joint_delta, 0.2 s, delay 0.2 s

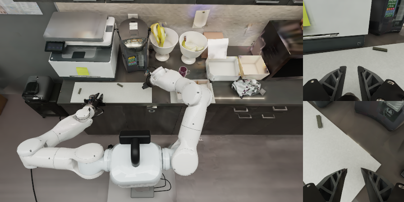R joints 31 -74 -57 -80 127 26 8, 572 -45 78, 37 34 -87, 68 -73 0, 22. L joints 38 -7 -7 -115 -80 -4 21, 501 284 55, 89 -21 -40, -23 -97 0, 20. Camera -158 -44 1167, 48 -3 -88, -3 -100 2

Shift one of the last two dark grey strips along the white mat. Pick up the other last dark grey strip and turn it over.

R453459536560457491536501 L499540497556480484422501
